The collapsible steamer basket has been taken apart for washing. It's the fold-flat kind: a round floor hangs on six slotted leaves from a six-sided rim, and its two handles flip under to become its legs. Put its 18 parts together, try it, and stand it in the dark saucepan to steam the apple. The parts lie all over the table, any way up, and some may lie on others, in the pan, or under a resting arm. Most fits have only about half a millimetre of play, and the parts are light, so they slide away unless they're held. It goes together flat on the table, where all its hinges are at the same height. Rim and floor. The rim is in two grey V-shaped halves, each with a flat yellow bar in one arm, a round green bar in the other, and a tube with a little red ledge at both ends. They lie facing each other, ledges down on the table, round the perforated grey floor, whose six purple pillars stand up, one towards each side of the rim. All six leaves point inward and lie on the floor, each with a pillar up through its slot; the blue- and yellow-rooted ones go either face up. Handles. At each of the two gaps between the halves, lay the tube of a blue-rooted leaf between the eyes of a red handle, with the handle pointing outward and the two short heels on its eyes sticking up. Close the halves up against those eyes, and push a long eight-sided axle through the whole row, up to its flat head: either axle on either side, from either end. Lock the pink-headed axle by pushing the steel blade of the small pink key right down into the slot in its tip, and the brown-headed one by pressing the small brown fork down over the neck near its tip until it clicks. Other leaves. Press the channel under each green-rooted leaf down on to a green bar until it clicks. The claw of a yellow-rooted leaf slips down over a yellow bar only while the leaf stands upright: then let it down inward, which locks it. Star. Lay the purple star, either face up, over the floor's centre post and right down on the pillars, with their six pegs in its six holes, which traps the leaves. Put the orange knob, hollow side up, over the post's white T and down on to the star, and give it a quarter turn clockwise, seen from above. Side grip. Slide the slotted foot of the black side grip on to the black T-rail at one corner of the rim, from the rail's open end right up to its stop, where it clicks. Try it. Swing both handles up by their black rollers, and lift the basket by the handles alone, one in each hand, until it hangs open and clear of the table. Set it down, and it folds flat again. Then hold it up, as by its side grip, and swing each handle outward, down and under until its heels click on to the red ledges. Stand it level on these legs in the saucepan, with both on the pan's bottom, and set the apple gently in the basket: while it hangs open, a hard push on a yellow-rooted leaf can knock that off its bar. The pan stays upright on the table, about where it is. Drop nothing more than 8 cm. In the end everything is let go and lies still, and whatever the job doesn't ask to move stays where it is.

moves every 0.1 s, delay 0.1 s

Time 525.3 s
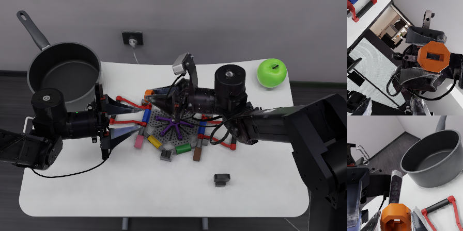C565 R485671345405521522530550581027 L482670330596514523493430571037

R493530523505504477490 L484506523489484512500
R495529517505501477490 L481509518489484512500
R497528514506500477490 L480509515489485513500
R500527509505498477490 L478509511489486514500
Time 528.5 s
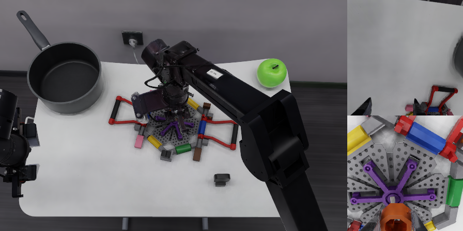C565 R501698342497600500472499596027 L427676306507597522488479597037

R504508496499499497490 L497501498
R504511496499500497490 L497501498
R504511496498500497490 L498501499
R504508496498500497490
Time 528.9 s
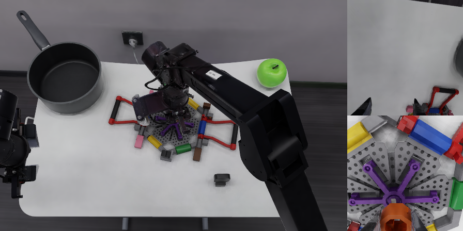C565 R501701342498600500471499596027 L426676306506598521488480597037

R504505496
R503503497
R503503497
R504503497
R504502496
R504502496
R504502496
R504502497
R504502497
R503502496
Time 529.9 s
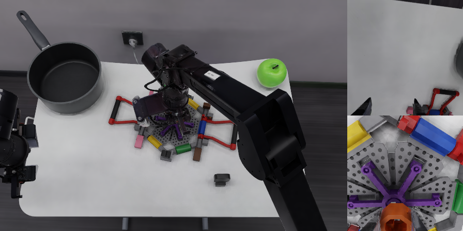C565 R502701342498600500471500596027 L426676306505598521488480597037

R503502497
R503502497
R502502497
R503502497
R503502497
R503502497
R502502497
R502502497
R503502497
R503502497
R503502497
R503502497
R503502497
R502502497
R502502497
R502502497
R502501498
R502501498
R501502496499500500490
R500504496
R499502497
R498500498
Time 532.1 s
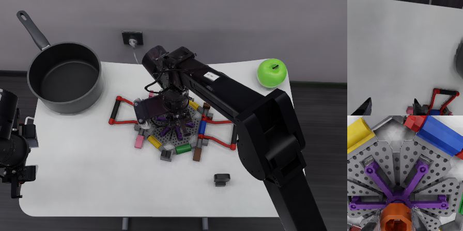C565 R502703341500600499471501596027 L426676306505598521488480597037

R498500498
R498500498
R499500498
R499500498
R498500498
R499500499
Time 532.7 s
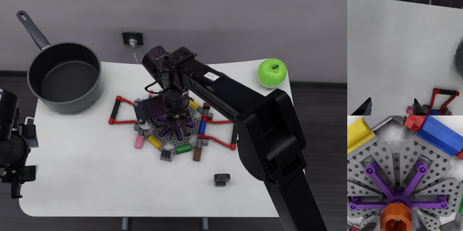C565 R502703341499600499471500596027 L426676306505598521488480597037

R499500498
R499500498
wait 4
R499499499499500501490
R499498500
hold
